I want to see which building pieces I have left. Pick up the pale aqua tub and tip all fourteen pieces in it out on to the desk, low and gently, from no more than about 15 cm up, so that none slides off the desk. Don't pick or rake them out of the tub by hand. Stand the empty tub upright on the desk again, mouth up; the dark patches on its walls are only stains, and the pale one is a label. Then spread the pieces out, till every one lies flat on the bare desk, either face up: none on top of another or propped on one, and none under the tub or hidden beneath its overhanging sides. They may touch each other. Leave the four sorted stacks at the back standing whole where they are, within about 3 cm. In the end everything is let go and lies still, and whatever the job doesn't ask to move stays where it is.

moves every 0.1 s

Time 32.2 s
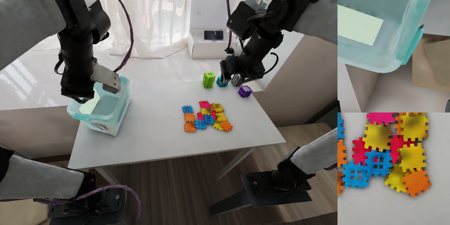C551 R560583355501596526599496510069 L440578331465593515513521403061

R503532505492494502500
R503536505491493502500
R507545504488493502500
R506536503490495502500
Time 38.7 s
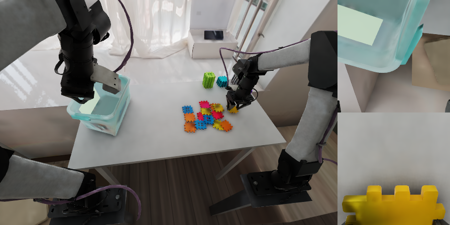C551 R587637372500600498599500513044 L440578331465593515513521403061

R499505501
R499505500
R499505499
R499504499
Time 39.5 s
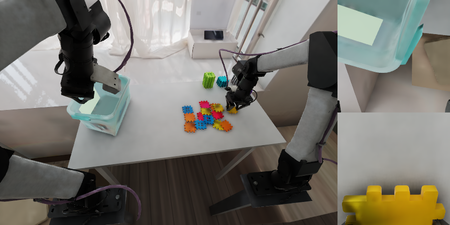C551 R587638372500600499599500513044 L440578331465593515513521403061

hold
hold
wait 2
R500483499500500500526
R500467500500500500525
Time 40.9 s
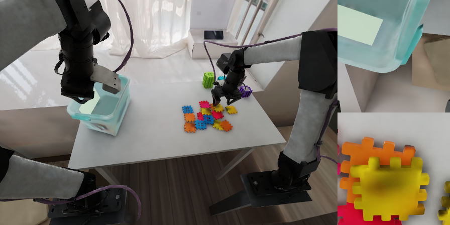C551 R570631373501600498598500518068 L440578331465593515513521403061

R495509505501505500500
R499509507502504501500
R499508507502503501500
R500508504501503501500
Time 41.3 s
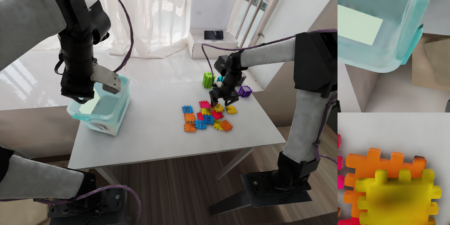C551 R569634374501600498599500517068 L440578331465593515513521403061

R501509503501503500500
R501509502501503500500
R501509502
R501508502
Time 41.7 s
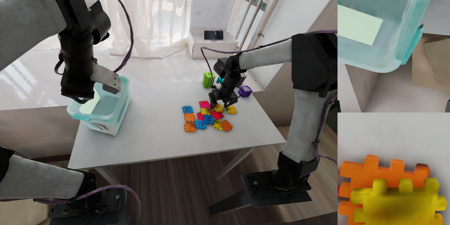C551 R569637373500600498599500516068 L440578331465593515513521403061

R501506502
R501503503
R500501503
R501500503
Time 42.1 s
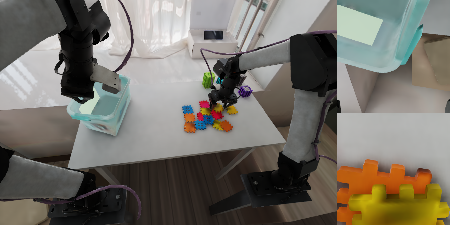C551 R569638373500600499599500516068 L440578331465593515513521403061

R501500502
R501500502
R501500502
hold
hold
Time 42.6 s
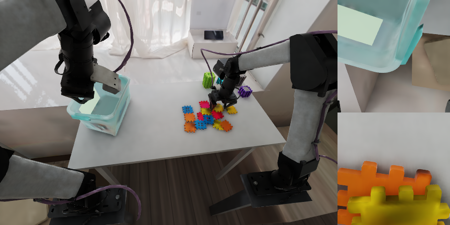C551 R569638374500600499599500515068 L440578331465593515513521403061

hold
R500499501500500500460
R500499501500500500460
R499499501500500500478
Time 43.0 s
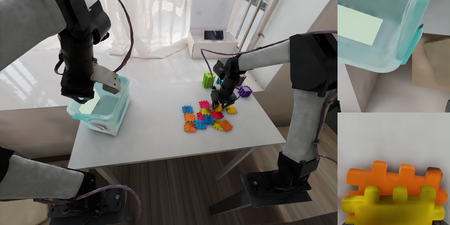C551 R569638374500600499599500514043 L440578331465593515513521403061

R499499501500500500486
R500499501500500500486
R500499501500500500486
R500484501
R500468500
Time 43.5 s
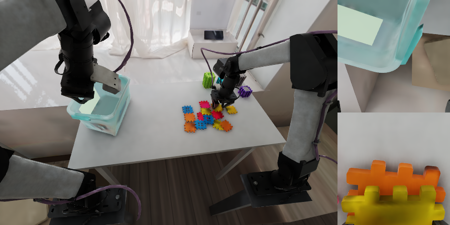C551 R569637374500600499599500514043 L440578331465593515513521403061

R506459495
R513456488
R525464478
R534474473
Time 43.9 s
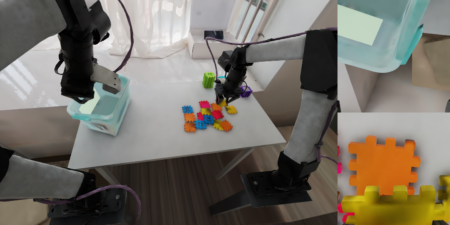C551 R572628372500600499599500512043 L440578331465593515513521403061

R535487470
R535498469499497500490
R533503472501496500490
R531504475502496501490
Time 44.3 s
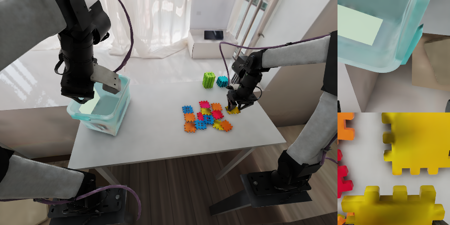C551 R583628363501600495599499511043 L440578331465593515513521403061

R526503482504496501490
R521503489505496501490
R514502493505495501490
R507505498505496501490
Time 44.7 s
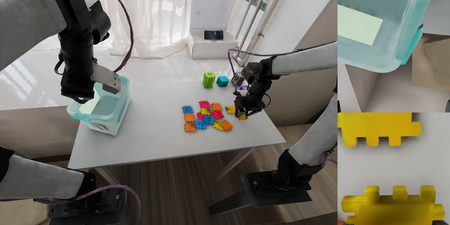C551 R591632357501600495599500511043 L440578331465593515513521403061

R503506501505496501490
R500507502505496501490
R500508502504497501490
R501507501503498501490
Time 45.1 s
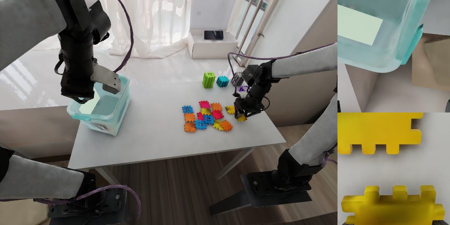C551 R591634357500600498599500512043 L440578331465593515513521403061

R501508500
R501509498
R501511497
R501510497
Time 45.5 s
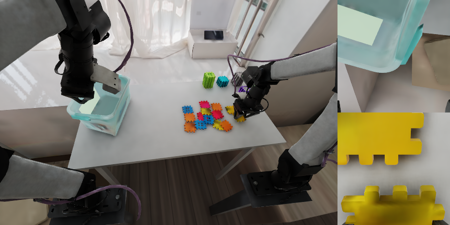C551 R591636358500600499599500512043 L440578331465593515513521403061

R501507497
R501505497
R501503497
R501503496
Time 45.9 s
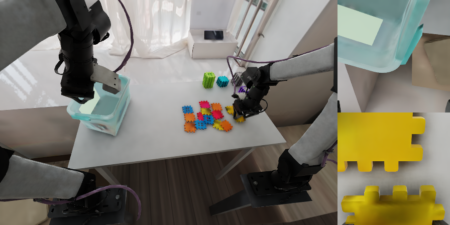C551 R591637358500600500599500512043 L440578331465593515513521403061

R501503495
R501503495
R501502496
hold
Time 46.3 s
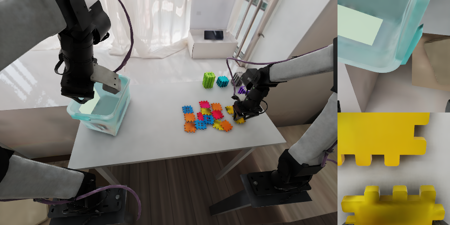C551 R591638357500600499599500513043 L440578331465593515513521403061

hold
hold
hold
hold
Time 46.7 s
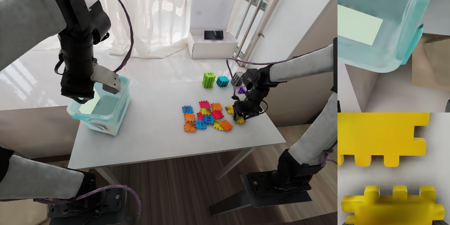C551 R591638357500600499599500514043 L440578331465593515513521403061

R500482500500502500526
R500466500500503500526
R492460503501506500519
R484460507502508500500
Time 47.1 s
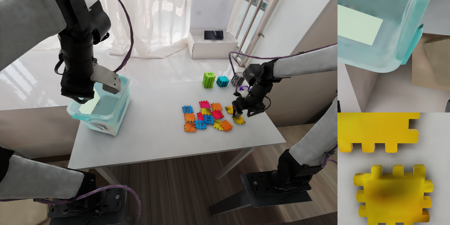C551 R591631358500600500599500512067 L440578331465593515513521403061

R472474507500510500500
R461486504498509499500
R459493505498510499500
R458499506497511499500
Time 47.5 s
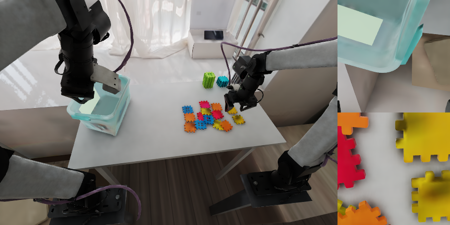C551 R579627361500600501600500508067 L440578331465593515513521403061

R459502507497512499500
R460502508498511500500
R459503509499511500500
R458504509499511500500
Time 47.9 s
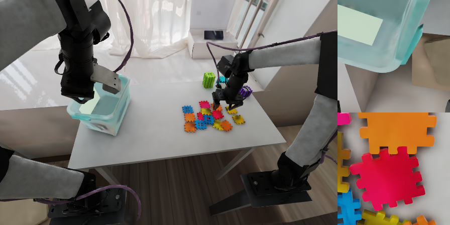C551 R566628364500600500600500501067 L440578331465593515513521403061

R459505509499511500500
R462506507498511500500
R469505505498511499500
R478504503498510499500
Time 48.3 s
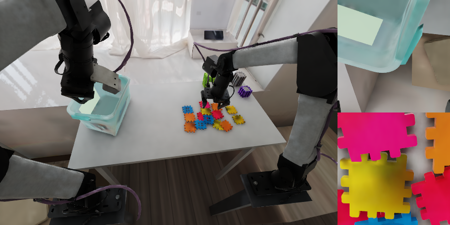C551 R556630366500600500600500495067 L440578331465593515513521403061

R487508501498508499500
R494511499499506499500
R496513499499504499500
R496513500
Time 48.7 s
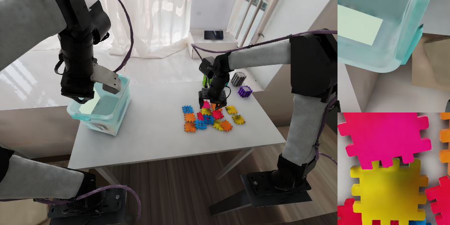C551 R553632367500600500600500490067 L440578331465593515513521403061

R497514498
R497514498
R497514498
R497514498
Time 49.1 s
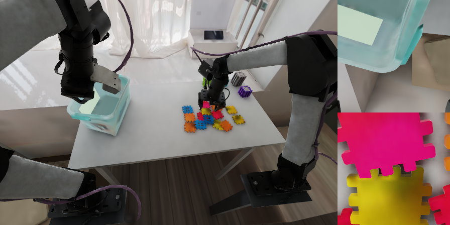C551 R553634367500600500599500490067 L440578331465593515513521403061

R497513498
R497511497
R497508498
R497506498
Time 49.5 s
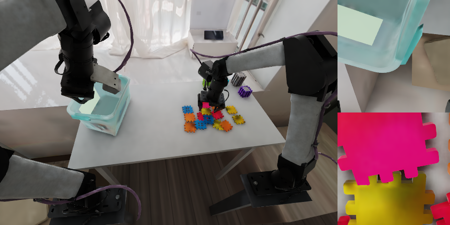C551 R553636367500600500599500490067 L440578331465593515513521403061

R497506497
R497506497
R497506497
R498505497
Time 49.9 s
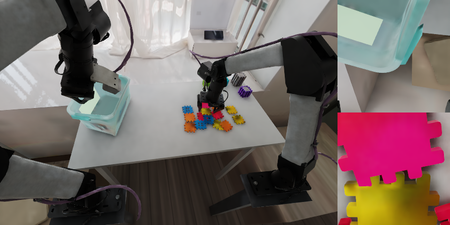C551 R553637367500600500599500489067 L440578331465593515513521403061

R499503499
hold
hold
hold
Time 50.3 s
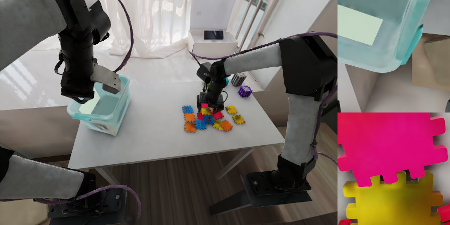C551 R553638366500600499599499488067 L440578331465593515513521403061

R500499501500500500461
R500499500500500500461
R500499501500500500478
R500499501500500500486
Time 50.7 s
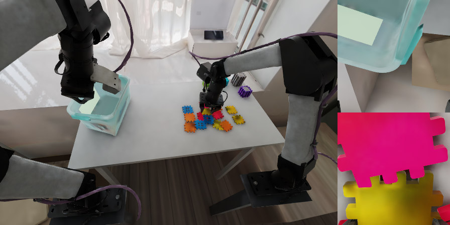C551 R553638366501600499599499488043 L440578331465593515513521403061

R500499501500500500486
R500499501500500500486
R500482501500502500490
R500464501500505500490
R501455491500508501490
R503451481501511501490
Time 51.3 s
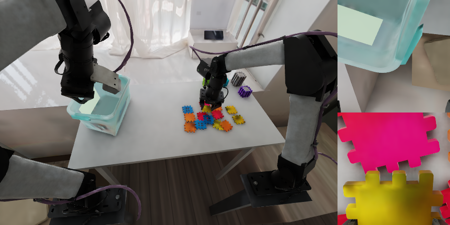C551 R552632367501600499599499484043 L440578331465593515513521403061

R506461465500511501490
R507475454500510500490
R509490447498510499490
R506495462499508500490
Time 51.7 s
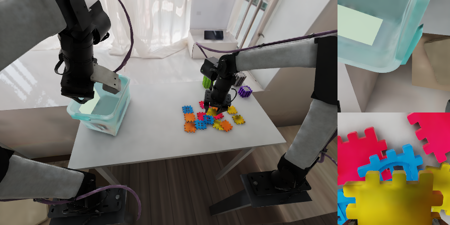C551 R554626353502600497597498476043 L440578331465593515513521403061

R504497468501508501490
R503500469502509502490
R504503461502509502490
R501500471503508502490
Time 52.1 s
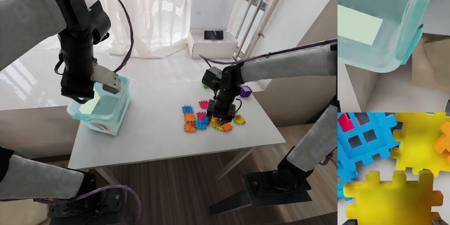C551 R556628341503600495595495470043 L440578331465593515513521403061

R500501477504509503490
R499502482504510504490
R501503482503509503490
R499505489503506503490
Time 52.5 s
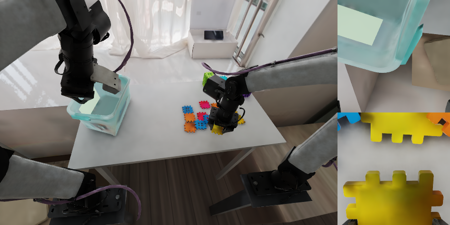C551 R557630334503600496593496463043 L440578331465593515513521403061

R497507497503504503490
R497509500503503503490
R497509501503502503490
R498508500
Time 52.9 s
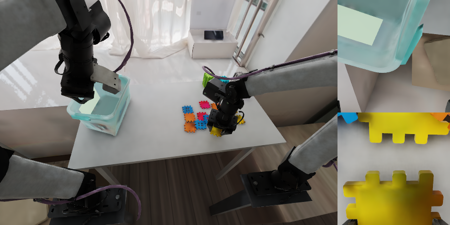C551 R556632334501600498592498460043 L440578331465593515513521403061

R499509500
R500510499
R500511498
R501509498
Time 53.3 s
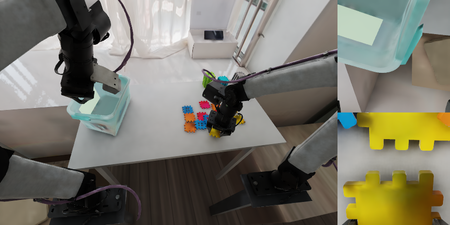C551 R556635334500600499592499460043 L440578331465593515513521403061

R500506499
R500503499
R501502498
R501502497
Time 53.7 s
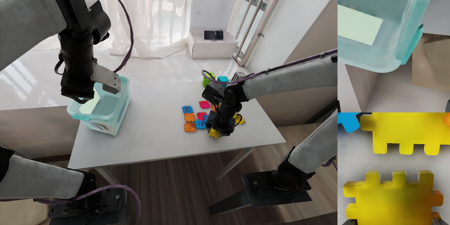C551 R556636335500600500592500460043 L440578331465593515513521403061

R502502497
R501501497
hold
hold
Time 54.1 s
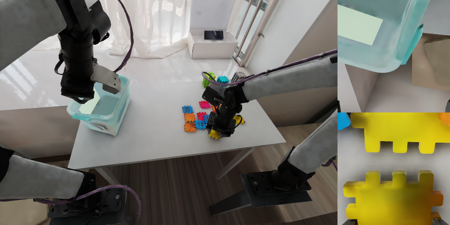C551 R556637334500600499592499460043 L440578331465593515513521403061

hold
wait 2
R500484500500505500526
R500470500500511500526
R505465505500518500519
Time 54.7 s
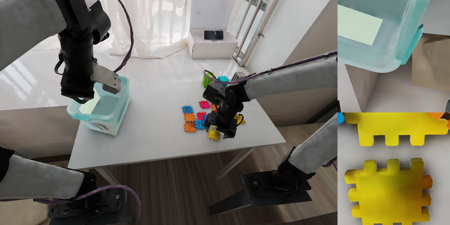C551 R556633334500600499589499455067 L440578331465593515513521403061

R509465510500522501500
R523479516499524500500
R535490521498525498500
R530495518498520498500
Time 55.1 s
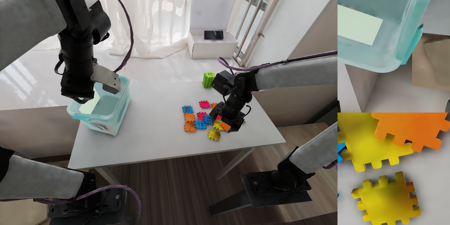C551 R563628339499600499576500435067 L440578331465593515513521403061

R528498521499518499500
R529501524500518499500
R526503523500516500500
R523506522500517500500
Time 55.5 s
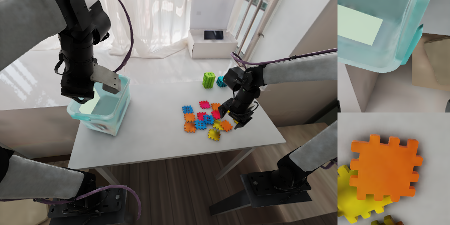C551 R572628345500600498562499421067 L440578331465593515513521403061

R518507521500518500500
R511505516501514500500
R506509513501509500500
R501511509502504500500
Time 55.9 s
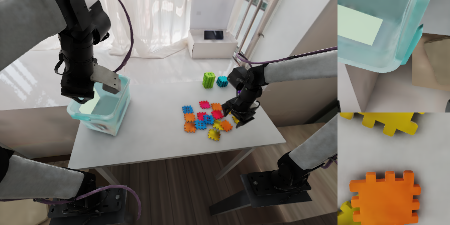C551 R576631348499600499552499414067 L440578331465593515513521403061

R500515507
R501516504
R502514502
R502513502
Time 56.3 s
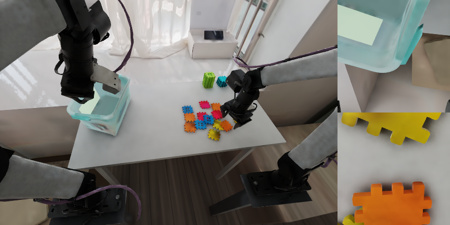C551 R576634349499600500551500414067 L440578331465593515513521403061

R502512502
R502513501
R502514501
R503511501
